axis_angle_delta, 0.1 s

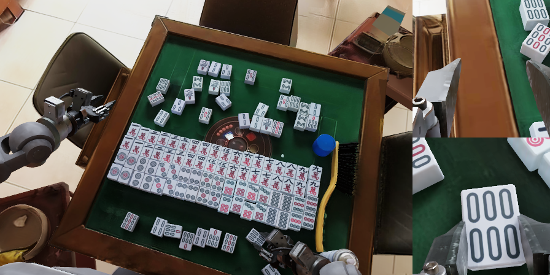R 277 -258 -1, 26 57 -78, 91 -41 0, 34. L 549 300 131, 81 -14 -57, -17 -99 0, 44. Camera 148 -132 992, 38 10 -92, 26 -96 0

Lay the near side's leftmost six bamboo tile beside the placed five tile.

right position: 0.0 0.1 0.9; rotation: -0.27 -0.43 0.86 0.1; gripper: 2.2
left position: 0.0 0.0 0.0; rotation: -0.44 -0.71 0.56 0.1; gripper: 4.5
